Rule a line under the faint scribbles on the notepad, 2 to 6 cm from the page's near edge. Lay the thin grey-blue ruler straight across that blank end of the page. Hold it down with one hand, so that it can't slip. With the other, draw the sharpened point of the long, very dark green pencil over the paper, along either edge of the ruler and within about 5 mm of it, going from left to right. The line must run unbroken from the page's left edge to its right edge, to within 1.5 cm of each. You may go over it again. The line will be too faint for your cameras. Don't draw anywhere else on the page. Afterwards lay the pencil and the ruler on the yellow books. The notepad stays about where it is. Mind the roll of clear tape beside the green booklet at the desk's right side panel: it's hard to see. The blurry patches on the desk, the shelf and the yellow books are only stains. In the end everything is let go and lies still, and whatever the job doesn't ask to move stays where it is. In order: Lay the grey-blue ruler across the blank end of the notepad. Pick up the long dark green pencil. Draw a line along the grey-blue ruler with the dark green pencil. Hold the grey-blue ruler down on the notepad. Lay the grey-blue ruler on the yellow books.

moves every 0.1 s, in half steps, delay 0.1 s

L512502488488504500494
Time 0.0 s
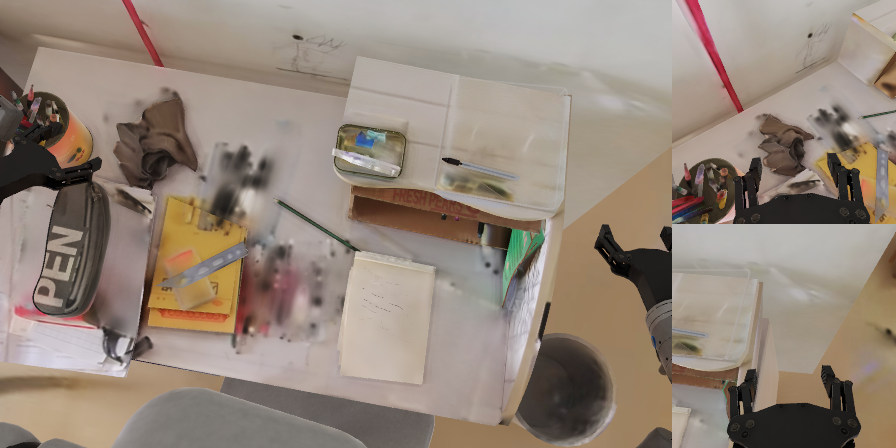C575 R596719305504558582600499495072e555710187 L409724338555558560575497434072e381697221

L524506475477508498494
L547512457464518500490
L560522440452524505493
L571540430452532517489e427420566
L576556425456538526492e433414581
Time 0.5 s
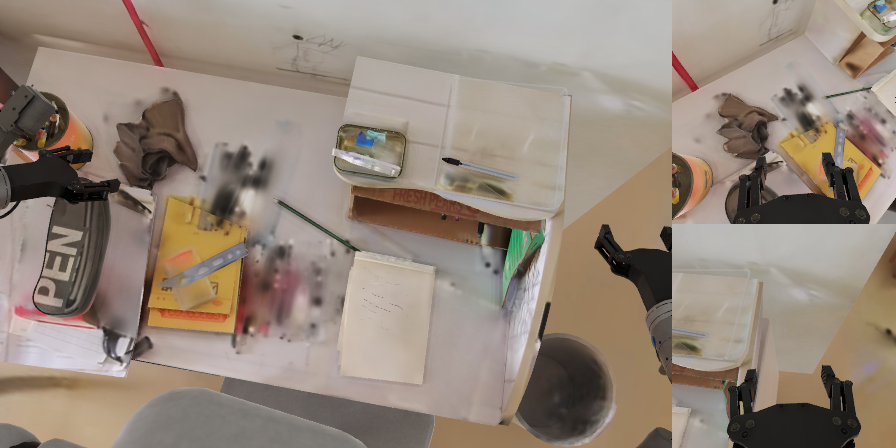C575 R596719305504558582600499495072e555710187 L421728326560575529565476428058e373689230

L571582418465538541489
L571588422478536545493
L572596428492532548490
L568602437505530552493
L549596444509526547500
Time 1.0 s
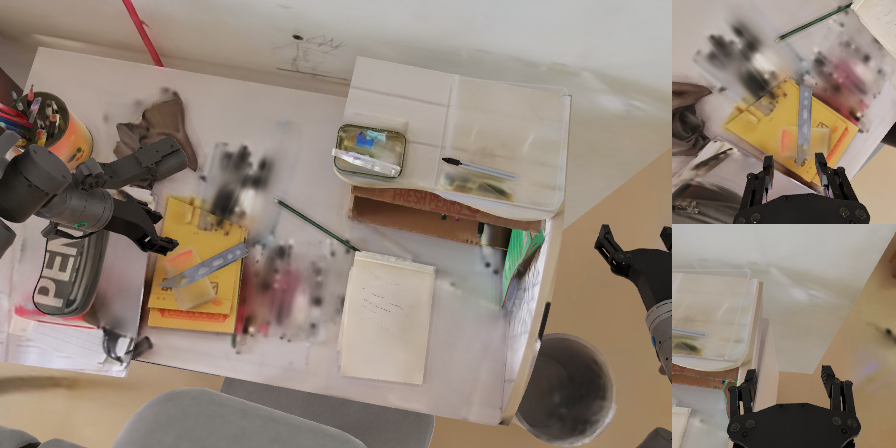C575 R596719305504558582600499495072e555710187 L439750309532595502553484416043e366677251

L530596452512520547500e530462621
L512584463511514537500e530484588
L500570476507510527500e527498560
L496538491502506514500e516502530
L500510502
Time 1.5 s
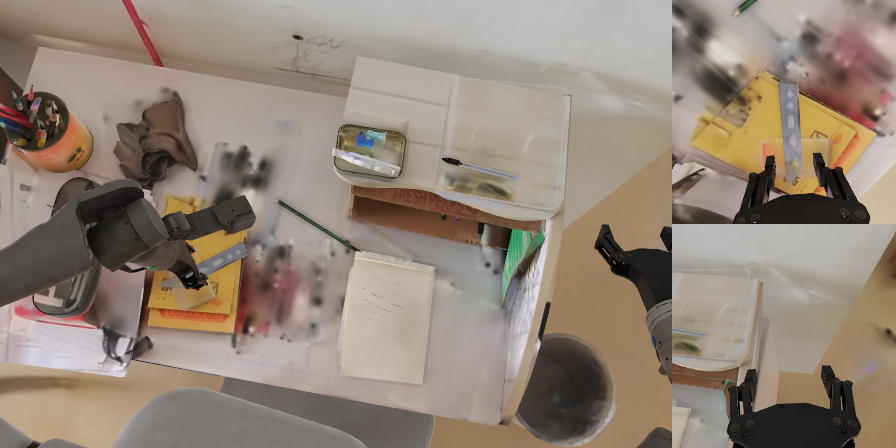C575 R596719305504558582600499495072e555710187 L443766302511599505546499411042e370673266

L501498504
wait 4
L502504502
L504508501500498500500
L506510501
L506512501500496500500
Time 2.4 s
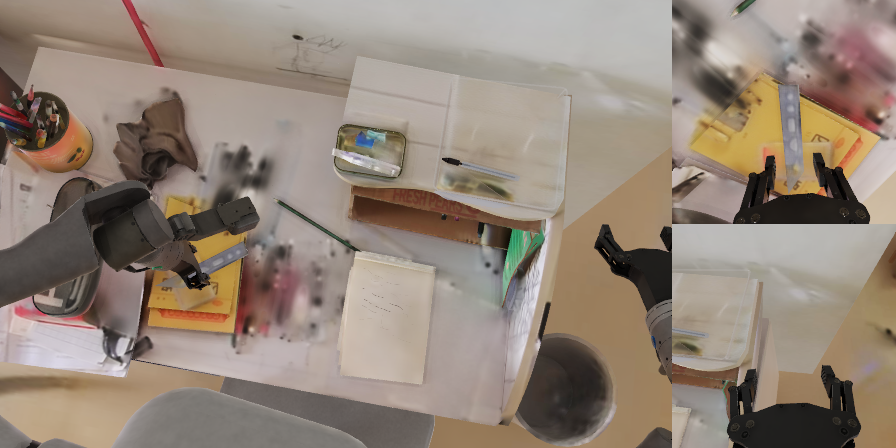C575 R596719305504558582600499495072e555710187 L444767303511599505547499412042e371674268

L505510503e505492515
L502512500e504486520
L495510507
L494510503
L498510502
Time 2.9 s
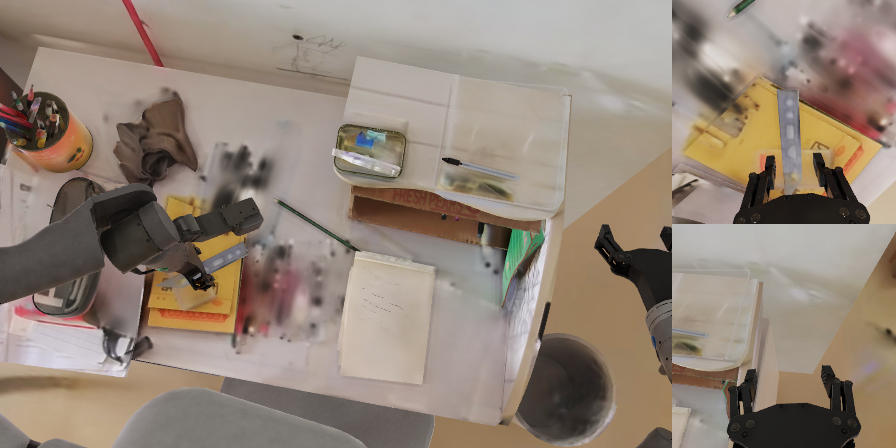C575 R596719305504558582600499495072e555710187 L444769303511599506548500412042e372673270

L500512500
L502510498e504490513
L500510498e503486516
L495510505
L497510505
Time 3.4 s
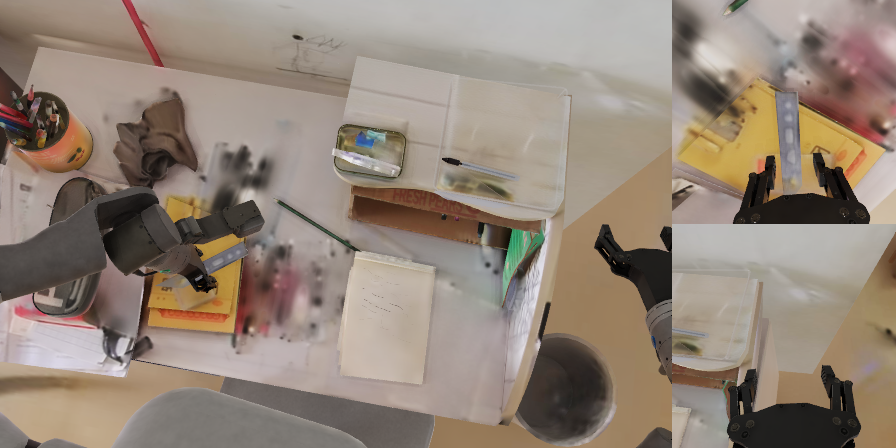C575 R596719305504558582600499495072e555710187 L445772303511599505548499412042e373673272

L498510502
L500512502
L500512500
L500512498e504492513
L500512498e505490515
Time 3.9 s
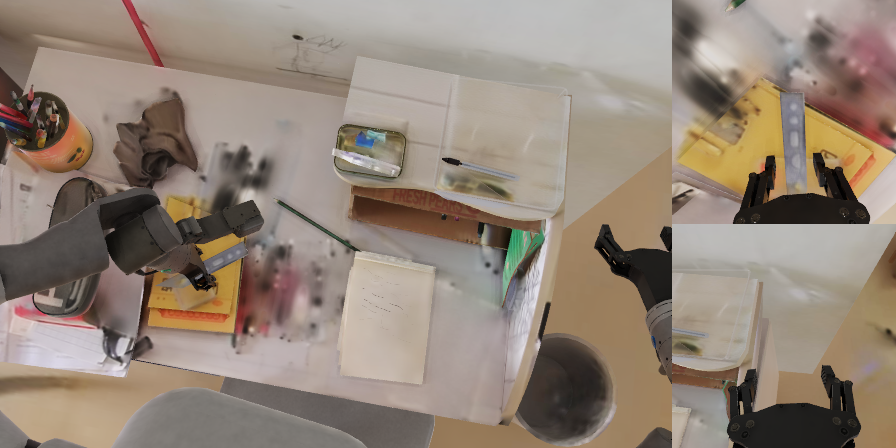C575 R596719305504558582600499495072e555710187 L445774303511599505548499412042e373673272

L500500500
L500500500
hold
hold
hold
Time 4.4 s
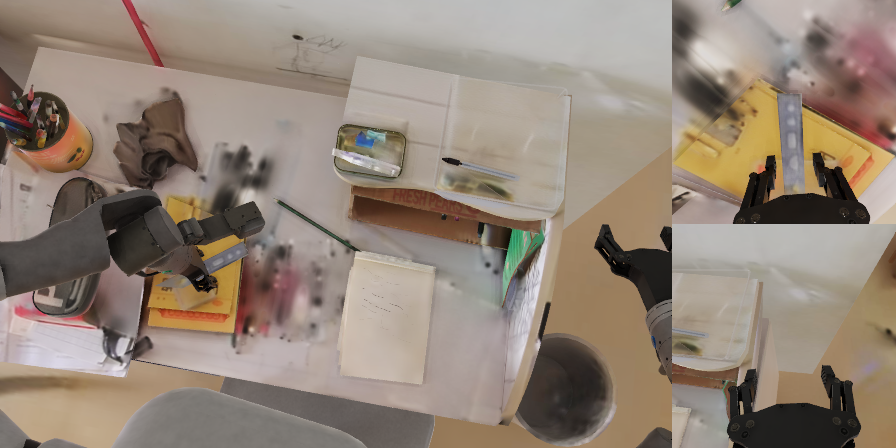C575 R596719305504558582600499495072e555710187 L445774303511599506548500412041e374672274

L498502500
L498504502
L498504502500500500489
L498504500500500500489
L500504498500500500479
L501504496498500500485e504490511
L501504496498500500491e504490511
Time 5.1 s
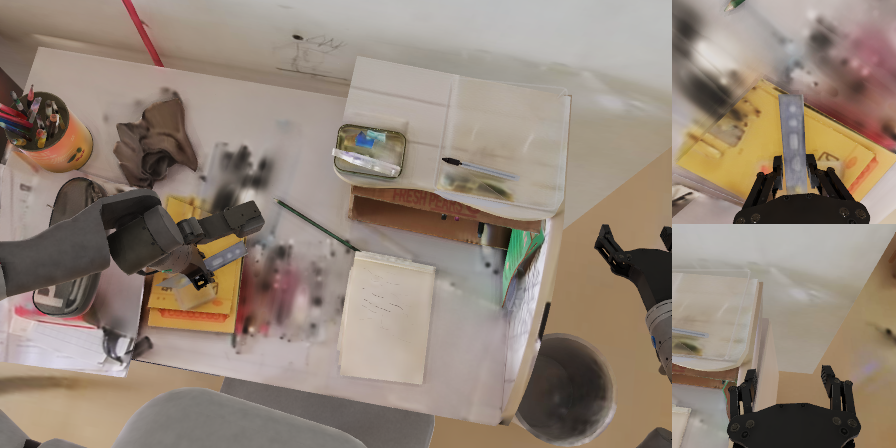C575 R596719305504558582600499495072e555710187 L445775304511599506548500412023e374671274

L500502498500500500494
L500492498500500500494
L500482498500500500494
L498478502500500500504
L499476506
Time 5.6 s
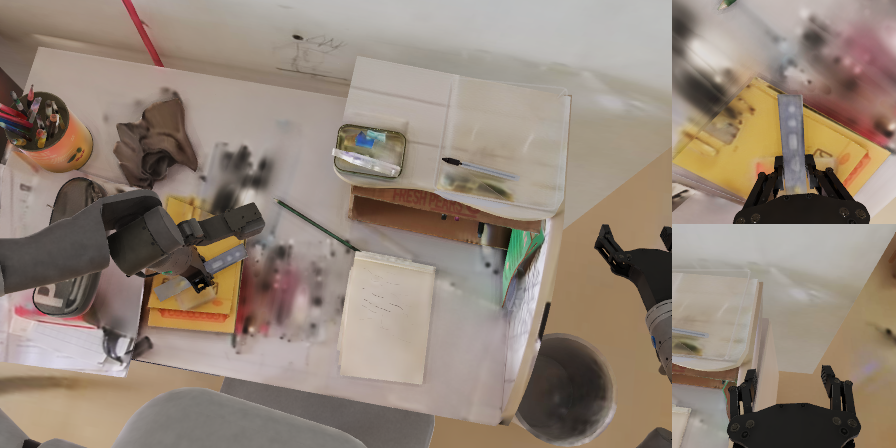C575 R596719305504558582600499495072e555710187 L445772303511599505548499412023e374670275

L499484506
L501492506
L499498504
L499498504
L499498504
L501498504
L501498504
hold
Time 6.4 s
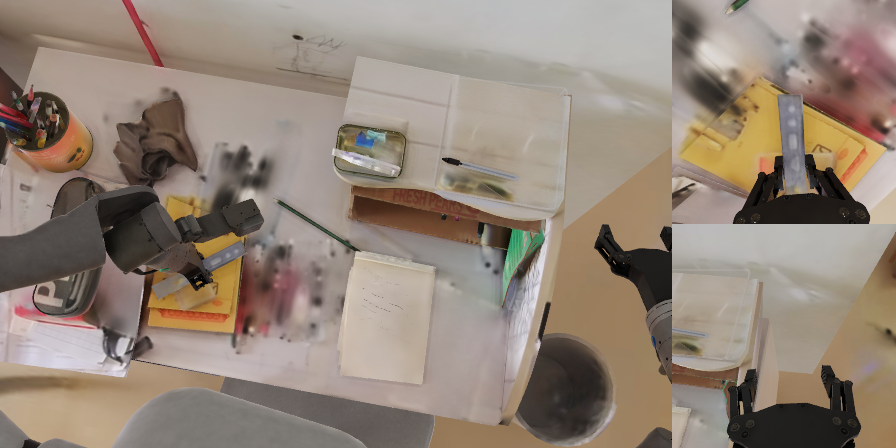C575 R596719305504558582600499495072e555710187 L445771303511599505548499412023e373669275

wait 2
L517490491500506500500
L535482481500510500500
L573486464502518498500
L599494452502524498500
L617500438498528498500
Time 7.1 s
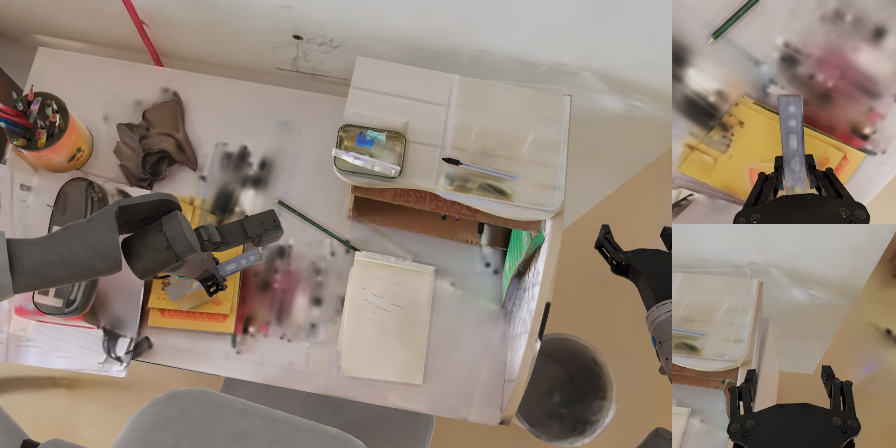C575 R596719305504558582600499495072e555710187 L457768298511599506538501407023e380674279

L620504434498530500500e587556545
L620506432498530500500e601542551
L617504438500532500500
L618504442500530500500
L619504440500530500500
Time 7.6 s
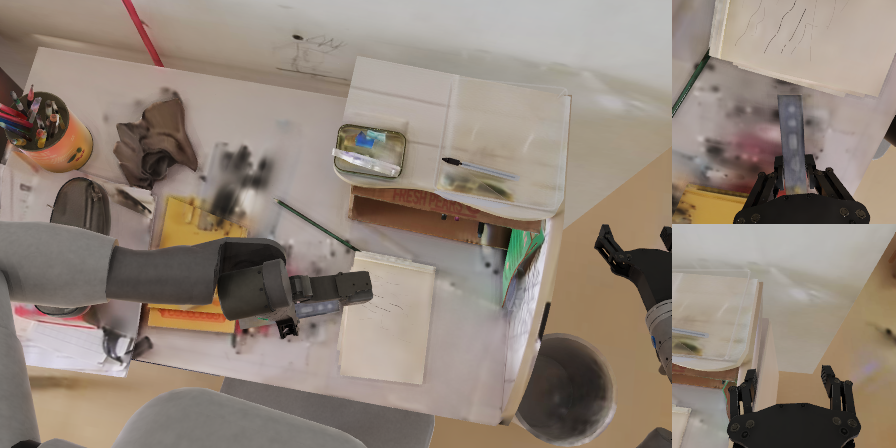C575 R596719305504558582600499495072e555710187 L487769281512599501513499401023e404685289

L618506442502532500500e635502537
L616508443502530500500e639494528
L597510450500526502500
L580512459500522502500
L550516473500514500500
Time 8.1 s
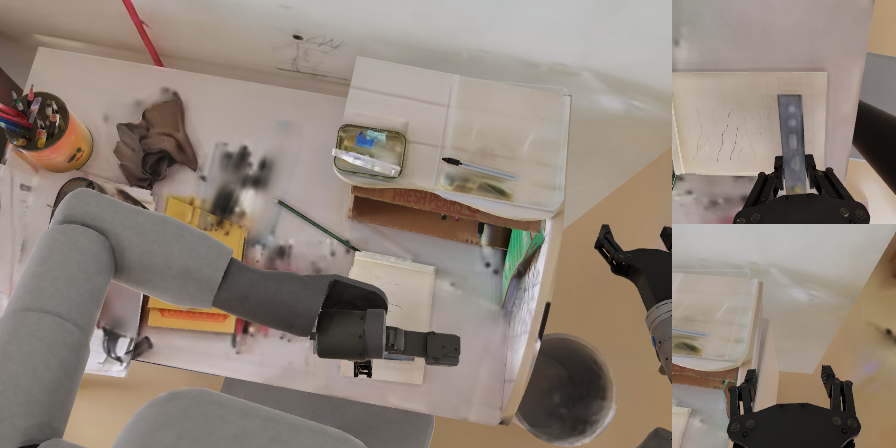C575 R596719305504558582600499495072e555710187 L513770268512599499489500401023e432685295

L529518483500508500500e550476509
L509514492e531474513
L503506504
L498504500
hold
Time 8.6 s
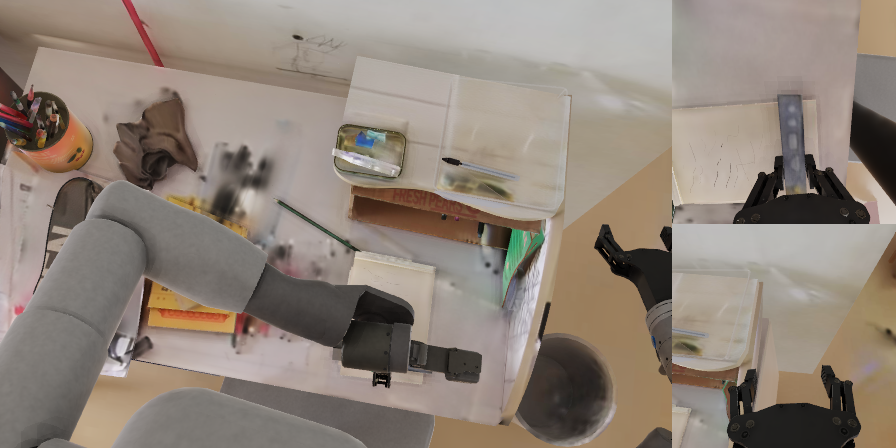C575 R596719305504558582600499495072e555710187 L517773267512599499486501401023e441683295

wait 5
L502510498500498500500
L503522495
L501524494e519484505
L497518492e523474512
L497506507502500502514
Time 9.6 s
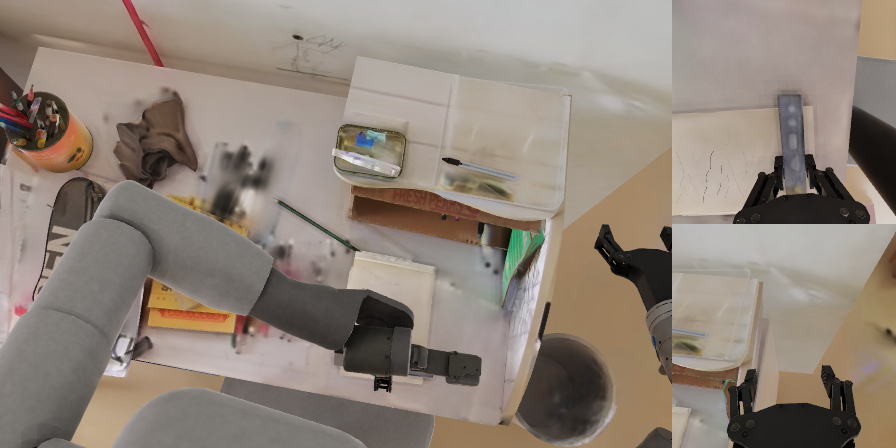C575 R596719305504558582600499495072e555710187 L518776265513599498487500401023e443682295

L497502505500500502514
L500500500500500500510e509484506
Le509484506
L498488502
L498474500
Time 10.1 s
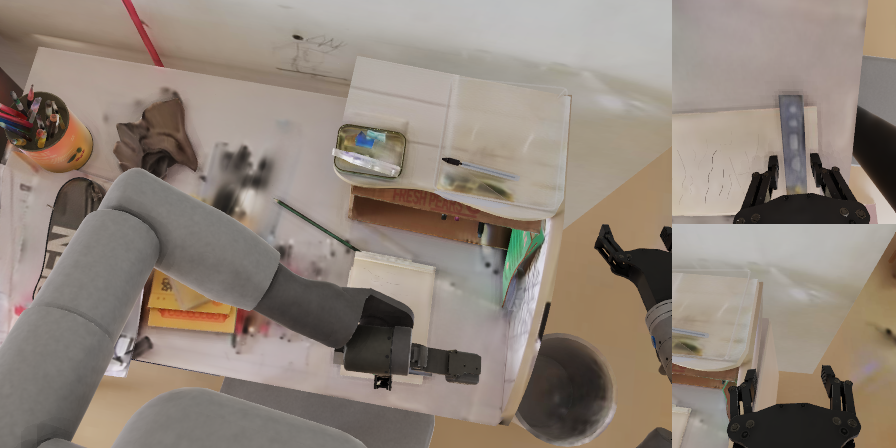C575 R596719305504558582600499495072e555710187 L517776265512599498486500401036e444676298

L488462533499506496500
L473458564499514494500e467418543
L454472604501520492493e450396548
L444486626502526489493
L431498634501524492491
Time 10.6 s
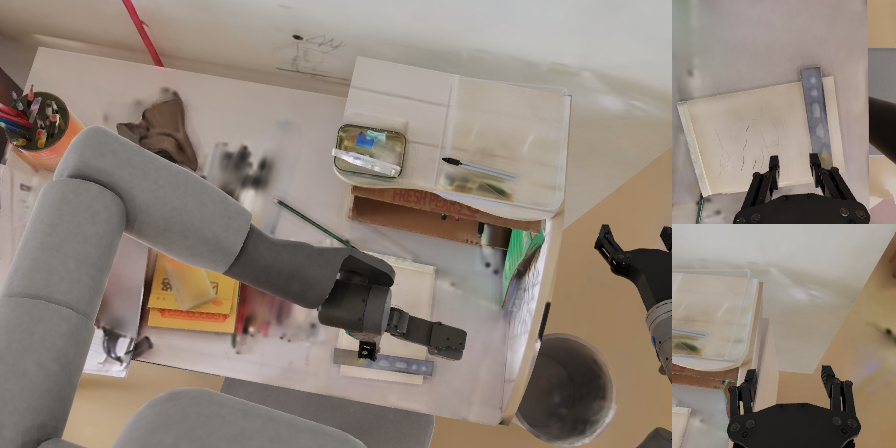C575 R596719305504558582600499495072e555710187 L510769282518598494471499404030e436663304

L432500632499524492494
L431502634499526492493
L431504636499526494495e447480501
L442508616497520494493e455506496
L456512591495512493495
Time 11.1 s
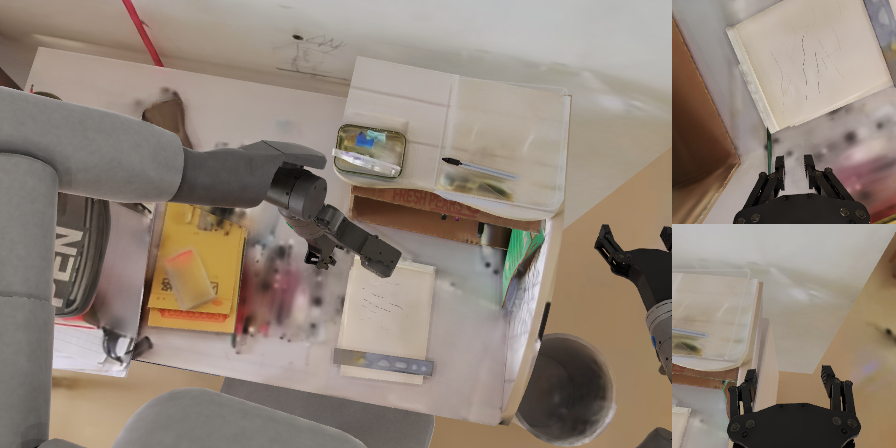C575 R596719305504558582600499495072e555710187 L495770313523596487449500414020e424651307

L473516554497510496500
L480522534500504500500
L493514507e495520497
L496506501e491514497
L503500495
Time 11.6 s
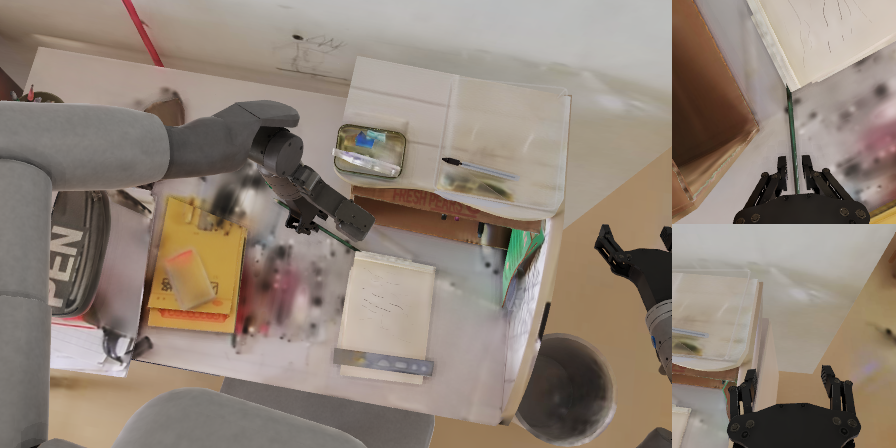C575 R596719305504558582600499495072e555710187 L491773321524596485445500416017e422654306

hold
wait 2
L500502498
L500506498498498498500
L498512498
L498514500
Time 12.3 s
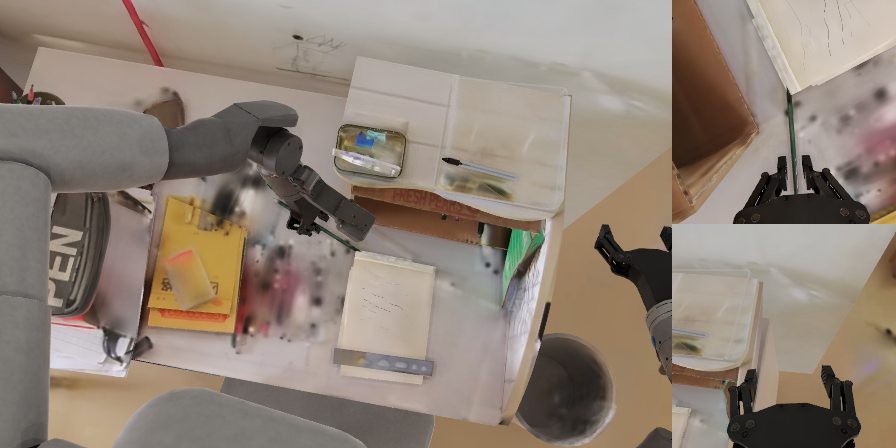C575 R596719305504558582600499495072e555710187 L491774321525595484446500416017e421656306

L500510500
L502510500
L502512500
L502512500e497516496
L502512500e495516497
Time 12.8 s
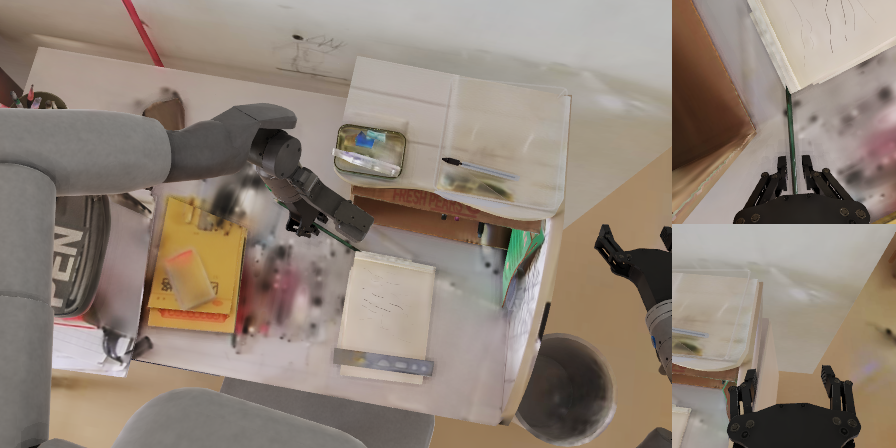C575 R596719305504558582600499495072e555710187 L491777321525596484446500416017e422658306

L502512498
L500510500
L502510500
L500500500
L500500500
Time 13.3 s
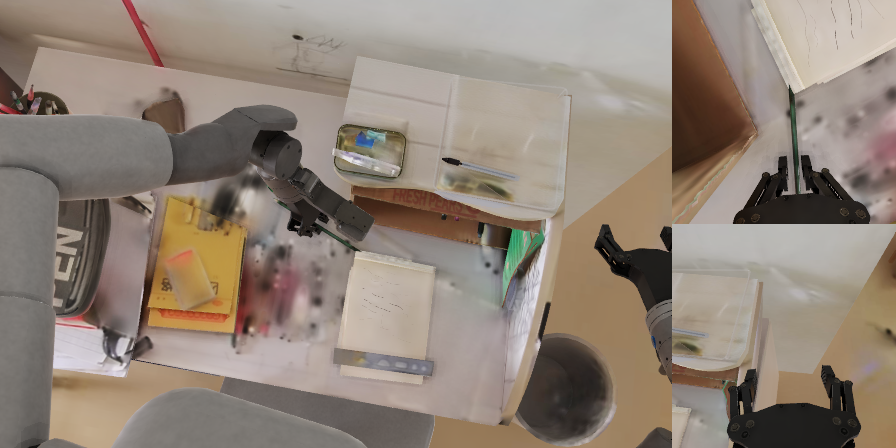C575 R596719305504558582600499495072e555710187 L491778321525595484446500416015e422660306

L500498500
hold
L500502500
L500502500502500500500
L500504500502500500493
L500506500502500500493
L500506500500500502486
L500506500500500502490
L500504498
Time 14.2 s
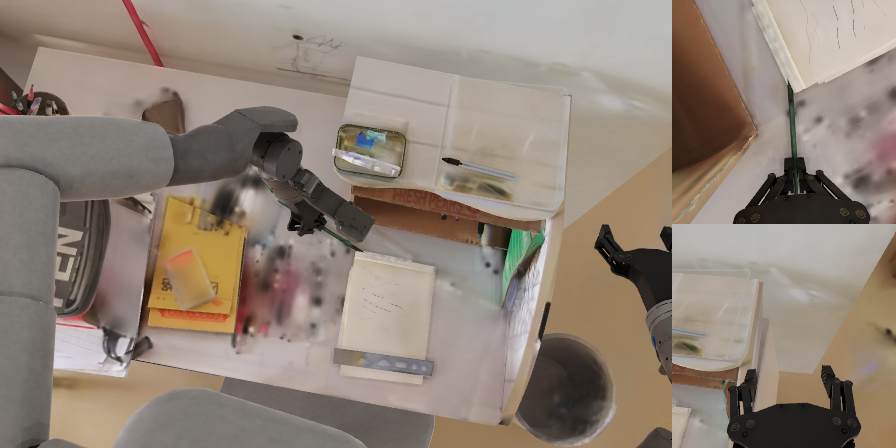C575 R596719305504558582600499495072e555710187 L491778322525596485446500416004e422660306

L498504498
L496500499
L492496501
L483496507
L476496514
L471492521
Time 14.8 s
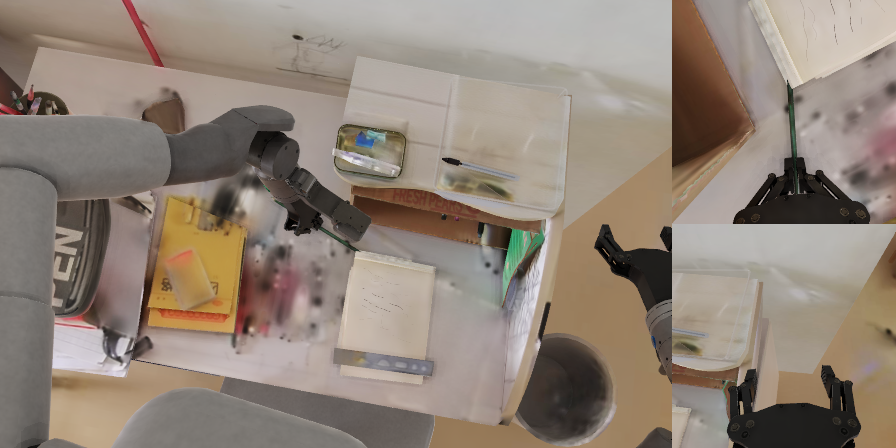C575 R596719305504558582600499495072e555710187 L489778322525596484446500416004e420659305

L466490526
R483504497497490505492 L470476501496482503497
R466510492491480508492 L477464472491466506497
R445518486484466511486 L484462446486454502497e432498484
R428524483478456514490e574468495 L481468438484446503497e422510475
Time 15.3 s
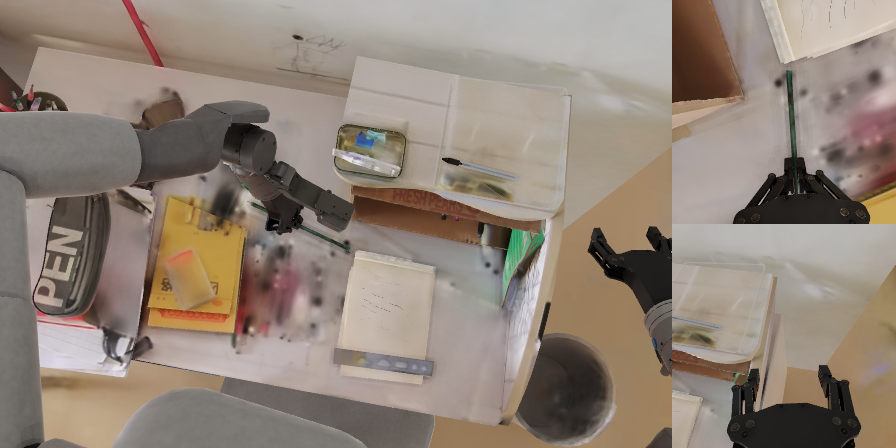C575 R588721303489562578599505510062e562707187 L481773319524596484466493406004e410657304

R421526480474450513485e588456502 L480478433480442502497
R415526479474448511489 L484478436480444500497
R404530475467450510485 L486478446482444499497
R391532473463452509490e587438541 L489480451481442497497
R386530474463458507485e575442556 L494480456481442495497e434532449
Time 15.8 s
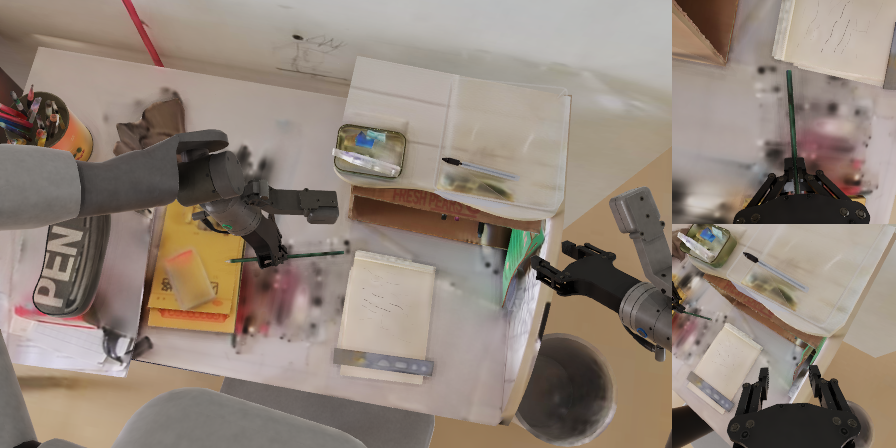C575 R563728297451575545584526548040e581697191 L477767304533593482519475405004e393661295

R389536471460466505490 L493480461482444493497e435530445
R379532471461474507494 L498480464482442491497
R383534470460484505500 L498480468484442489497
R426516487478490502500e571398558 L499488482491468494497
R432526482471500497500e568386571 L499490484493468493497
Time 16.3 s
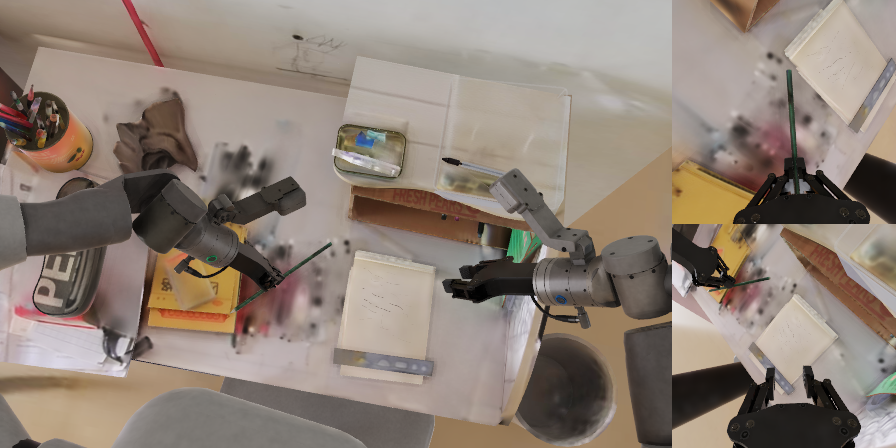C575 R536735291439578512570546554031e591687206 L475763296547587487556460427004e379665284

R404534473461506499500e543404592 L508482486490450490497
R373546460452516505500e514440591 L505482481487442486497
R357554453445524508500e488488577 L509480484489442484497
R340560448444536514500e471520556 L512482488489442484497
R327562442443546521500e464538537 L515482491491444483497e477510463
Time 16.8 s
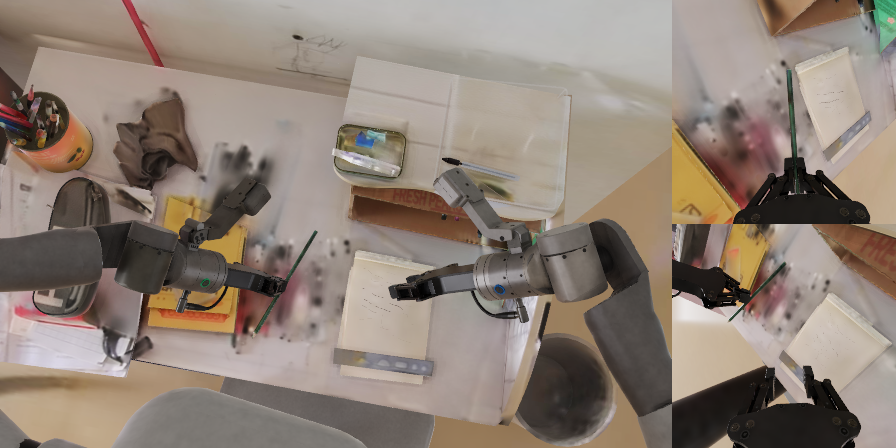C575 R515740288434575502570561536031e595678216 L479758294560580506576445467004e372664276

R339558442447550522500e466542516 L513484494495452485497e484514470
R359552442453548523500e469546495 L513488492496460487497
R406538452470532516500 L509492494496472491497
R450522470487516508500 L505494495497482494497
R480506491497506505500 L504498497500492498497
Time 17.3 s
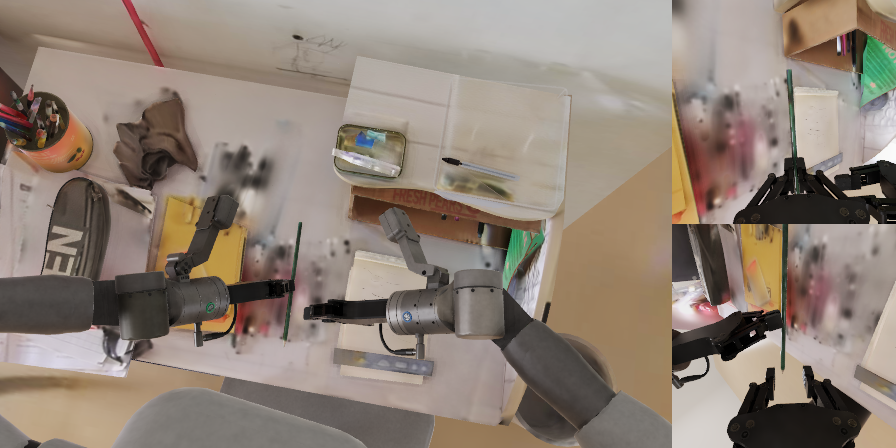C575 R489748280424565506565576496031e590685218 L481755293563573524577436494004e370666272

R491502494
R497500496
hold
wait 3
R481516495
R464532492498502500500
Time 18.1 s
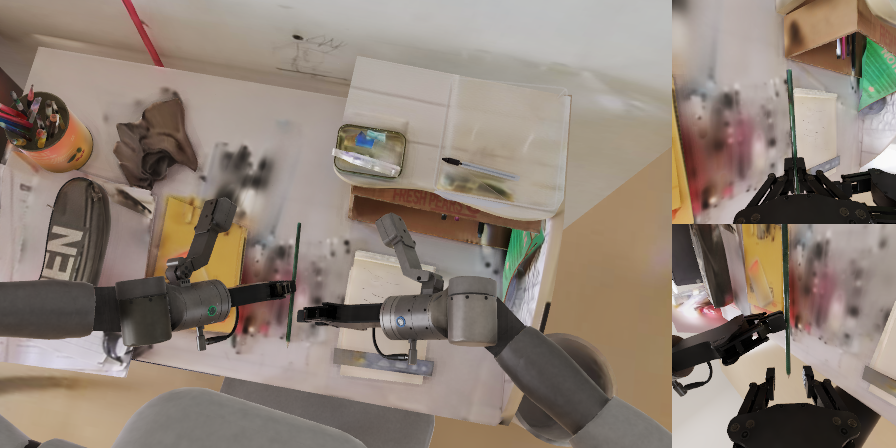C575 R487750280424565506565576496031e589687218 L482755293563573525577436494004e370667271

R456536492
R461536497
R472524501500500500489
R484514501500500500489
R494506501500500500473
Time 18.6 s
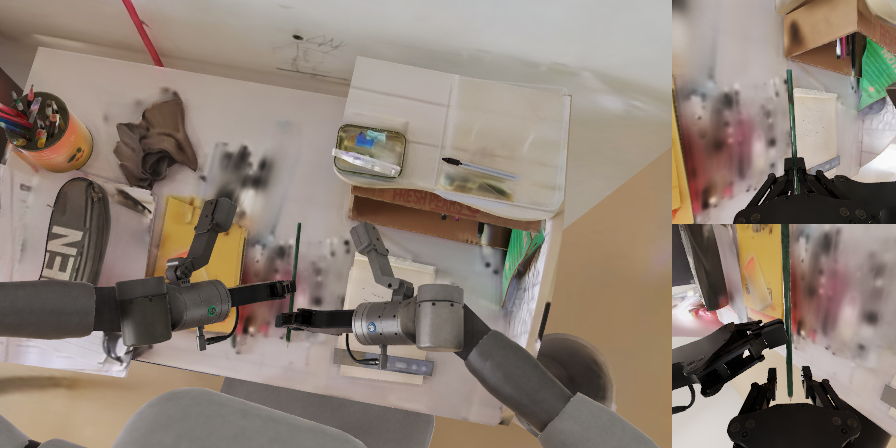C575 R478756279424564506564577495022e584692220 L482755293563573525577436494004e370667271

R498504500500502500478
R500502502500502500489
hold
L502498500500500500521
L502498500500500500521
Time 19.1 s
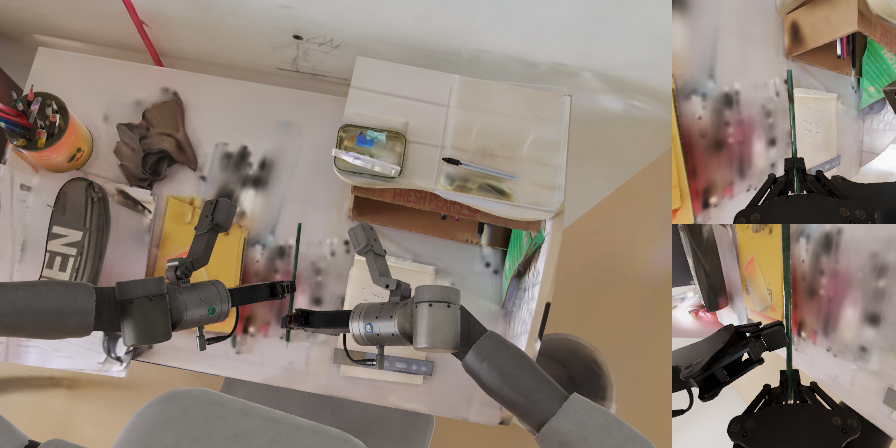C575 R478757279424564506564577495003e584692220 L482755293563573525577436494007e369665271

L485482495500500500516
L468464490
R517504503507500493498 L459450485
R536506506516500487498 L457444485
R560510507529500481498 L496484478516508509496
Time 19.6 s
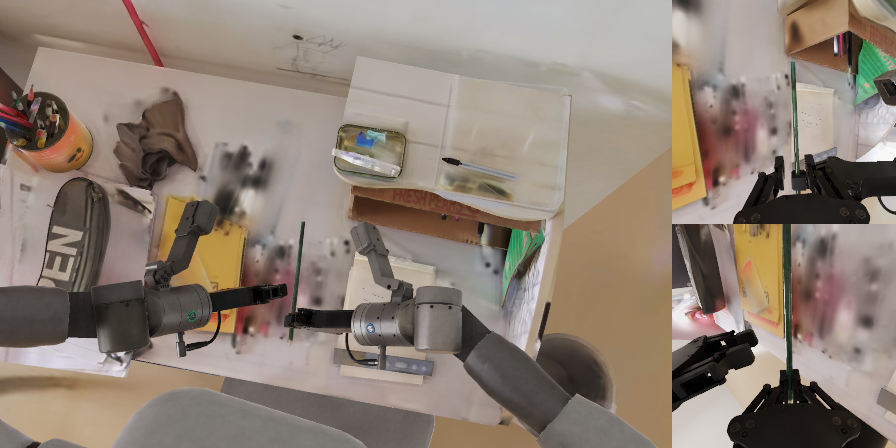C575 R482758280427568510568573499003e586690217 L474747290563574525577436494023e367663269

R577512508539498479498 L535524469530516521500
R582512505543496480498 L565548446536522522492
R584514505547496481498e535470435 L571554442545526522494
R580514502548494487498e531470433 L568558437548530518492e576624507
R577514500550492493498 L566558439549532513494e571610487
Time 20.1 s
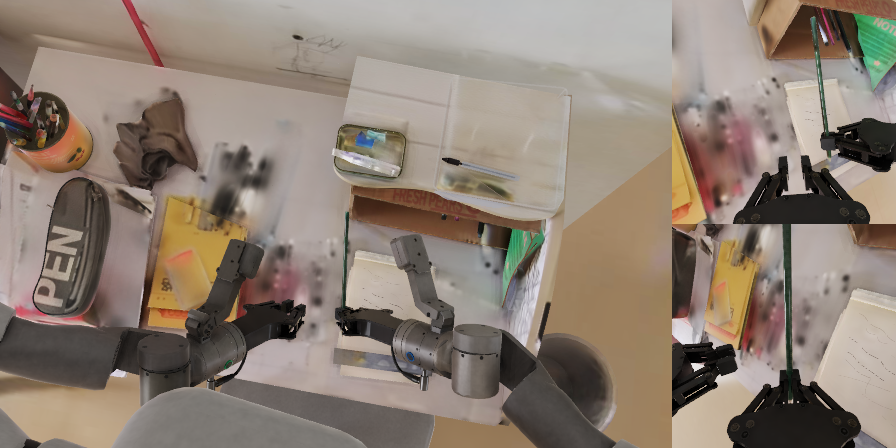C575 R502760284438568538578555529004e594684206 L488755283557570544581462456013e377679272

R569514500542490496498 L556564441546532510494
R558518496532492496498 L557560445547534504500
R541514501522494498498 L550560450549536499492
R526512497514496499497 L548558453546536498494
R499512496506498501497 L538554461538530495500
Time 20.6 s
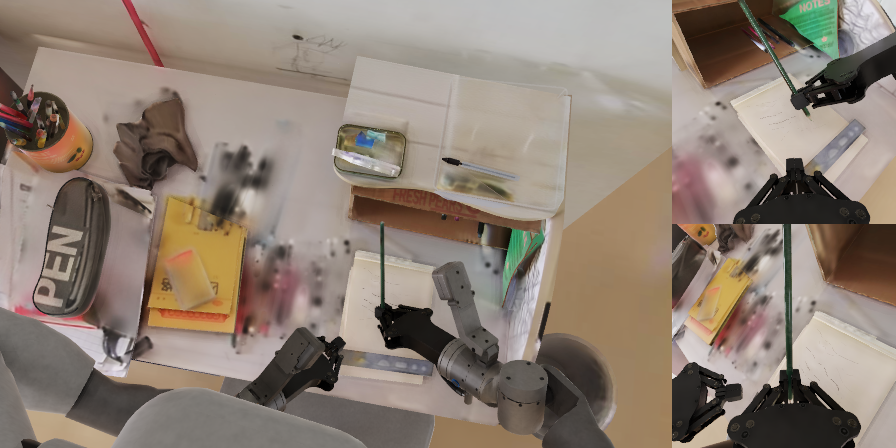C575 R514762285436556552576542549004e597680199 L503767272571547553563492423000e392697269

R476518490 L531548470528526495500e530532474
R444522484 L513540483514514499500e514520477
R429528478 L499528496
R432526474 L500516498
R447522475 L500512498
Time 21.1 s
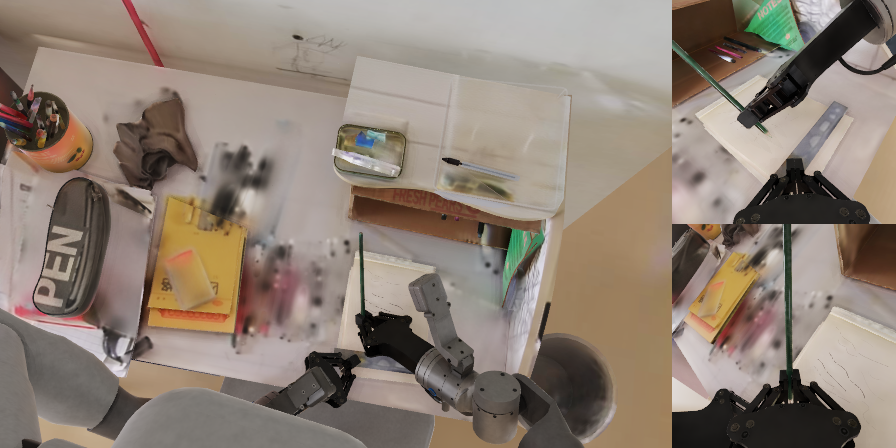C575 R503768282435556552576542549004e594685199 L507775268577539550554500416000e398703265

R471518485e482522491 L500508498
R488512492e488514490 L498508498
R500506500 L498506498
L498506498
L498506498
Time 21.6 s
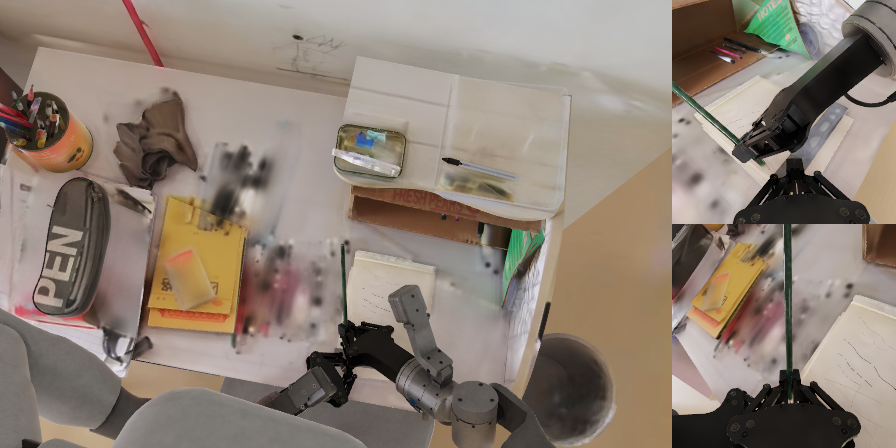C575 R499770280435556552576543549004e591688198 L507775268578538550554500416000e398703265

L498506498
L498506498
L498506498
L498506498
L496506499
L496506499
L498506498
R499500496 L498506498
R501502492 L496506499
R501502494 L496506499
R502504498 L498506498
R502504500 L498506498
R500506498 L496506499
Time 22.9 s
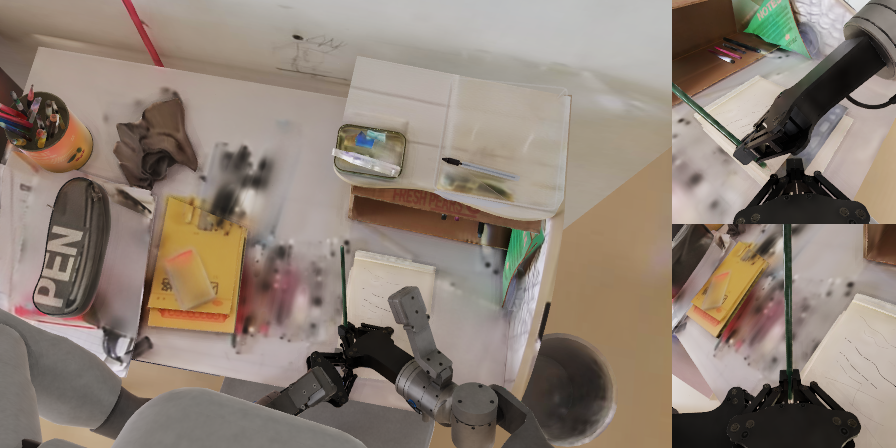C575 R500771279436556552576542549004e591688198 L507775268578538550554500416000e398703265

R500504498 L496506499
R500504498 L498506498
R500504500 L498506498
R500506500 L496506499
R500504500 L496506499
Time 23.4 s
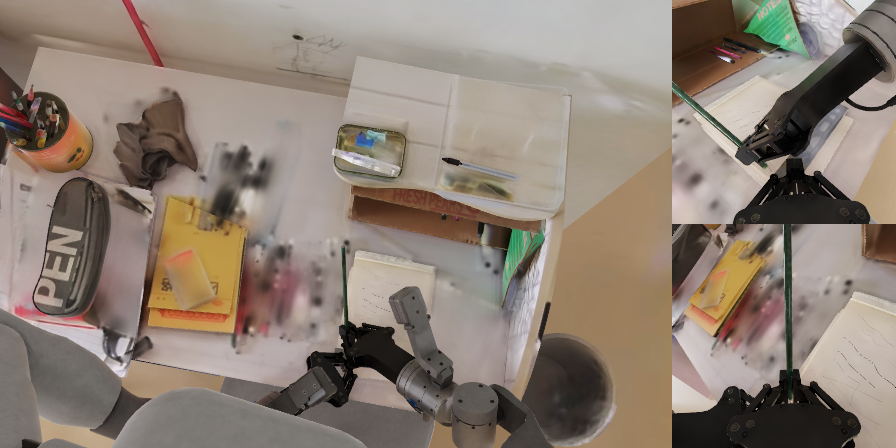C575 R500772279435556552576543549004e590689198 L507775268578538550554500416000e398703265

R500504500 L498506498
R498504500 L498506498
R498504500 L496506499
R500506498 L496506499
R500500500 L496506499
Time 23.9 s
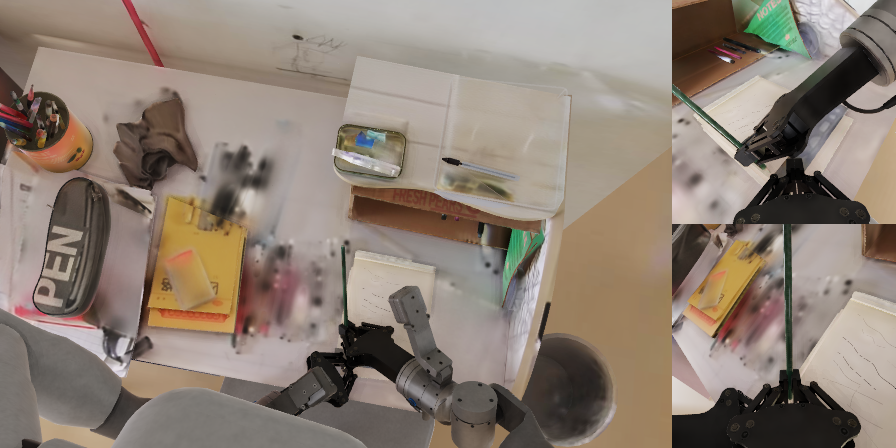C575 R500772280435555552576543549004e590689199 L508775268578538550554500416000e398703265

L496506499
L496506499
L496506499
L496506499
R500502500 L496506499
L496506499
L496506499
L496506499
L496506499
L496506499
L496506499
L496506499
L496506499
R502502498 L496506499
R501502494 L496508499
R501502494 L496508499
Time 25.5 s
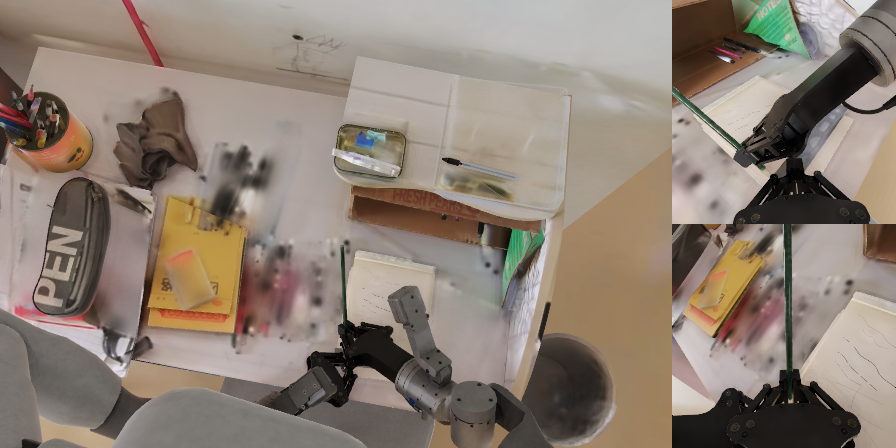C575 R499772280435555552576543549004e590689199 L508775268578538550554500416000e398703265

R499500494 L496506499
R501500494 L496506499
R503502495 L495508497
R507502495 L496508499
R511502494 L496506499
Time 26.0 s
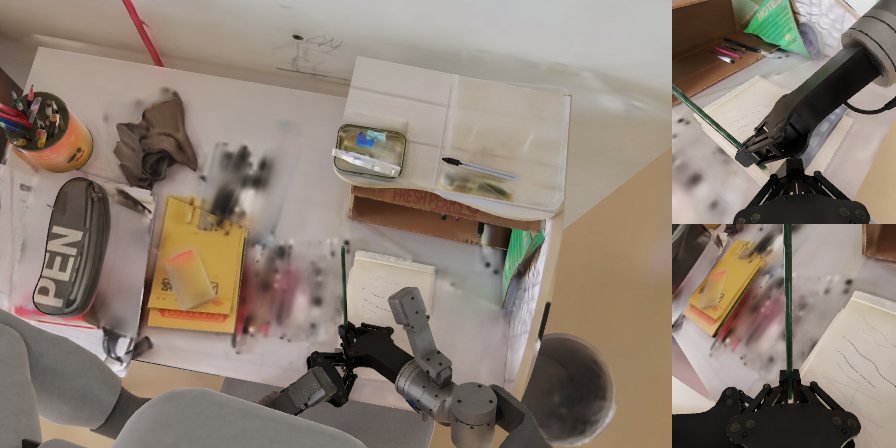C575 R500772279435555552576543549004e590689198 L508775268578538550554500416000e398703265

R519502494 L496506499
R523500494 L496506499
R530502495 L496506499
R532502496 L496506499
R532502498 L496508499
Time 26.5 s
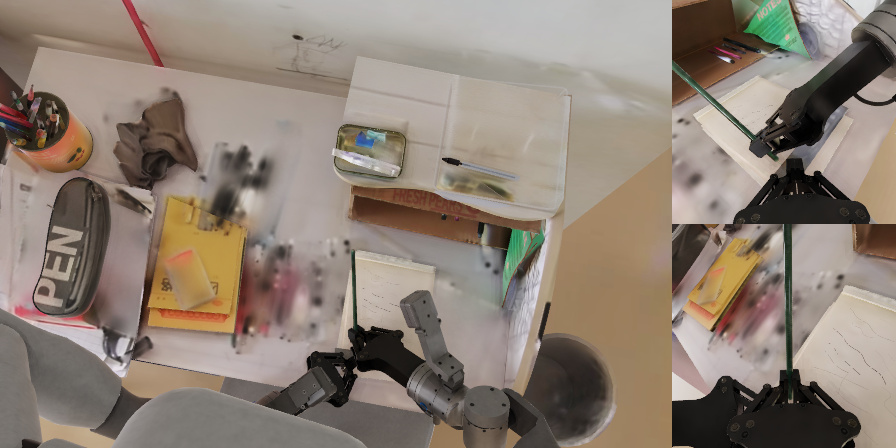C575 R504772278435555552576543549003e592687197 L508775268578538550554500416000e398703265

R534502498 L496508499
R534502498 L496506499
R534502498 L496506499
R534502498 L496506499
R534502498 L496506499
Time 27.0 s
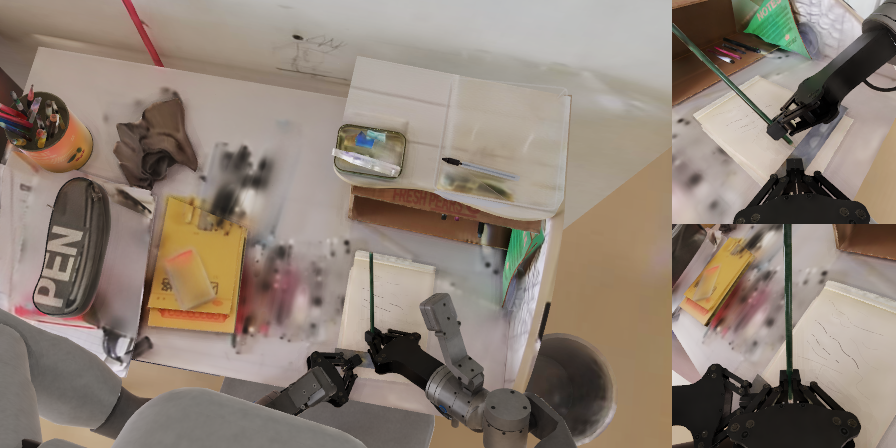C575 R511772277435555552576543549004e594684195 L508775268578538550554500416000e398703265

R534502498 L496508499
R536502498 L496508499
R536502498 L496506499
R534502498 L496506499
R534502498 L496508499
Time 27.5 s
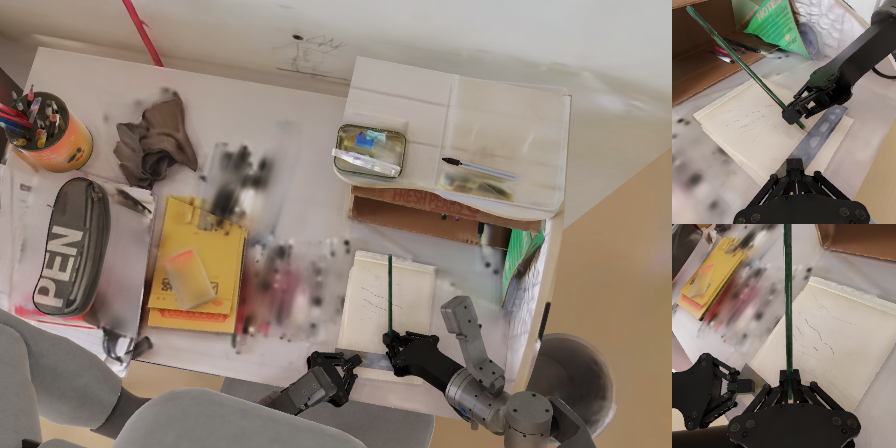C575 R518772276435555552576543549004e596681194 L508775268578538550554500416000e398703265

R534502498 L495508497
R536502498 L496506499
R536502496e503492485 L496508499
R536502496e501494486 L495508497
R531502494 L496508499
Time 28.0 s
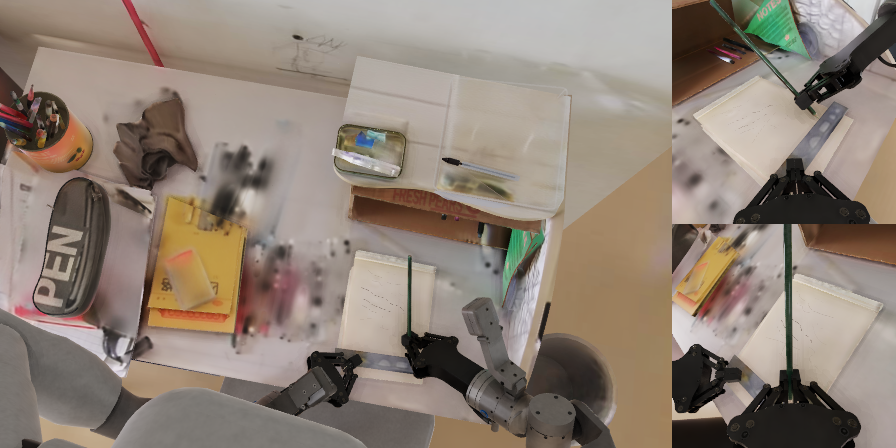C575 R525772275435555552576543549004e597678192 L508775268578538550554500416000e398703265

R526500495 L496508499
R522502498 L495508497
R514502498 L495508497
R508500499 L496508499
R506500499 L494508499
